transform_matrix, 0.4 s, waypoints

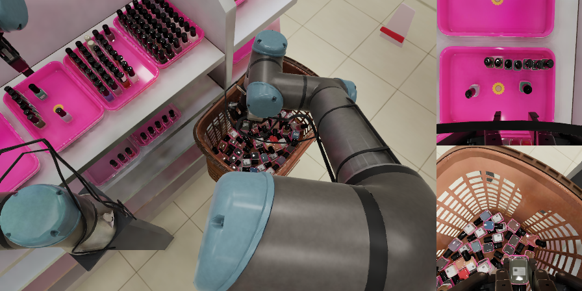R 496 152 -51, -22 -3 -97, -50 86 8, 25. L 202 657 159, 0 0 -100, 14 99 -1, 38. Camera 154 -4 750, 28 22 -94, 60 -80 -1
right matrix: -0.836 -0.503 -0.221 0.496 -0.509 0.860 -0.033 0.152 0.206 0.084 -0.975 -0.051; gripper: 0.025
left matrix: -0.990 0.139 -0.005 0.202 0.139 0.990 -0.005 0.657 0.004 -0.005 -1.000 0.159; gripper: 0.038

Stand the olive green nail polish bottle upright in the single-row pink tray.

right matrix: -0.335 -0.939 -0.080 0.459 -0.906 0.298 0.300 0.144 -0.258 0.173 -0.950 0.073; gripper: 0.000
left matrix: -0.995 0.099 -0.015 0.285 0.100 0.970 -0.220 0.507 -0.007 -0.220 -0.975 0.161
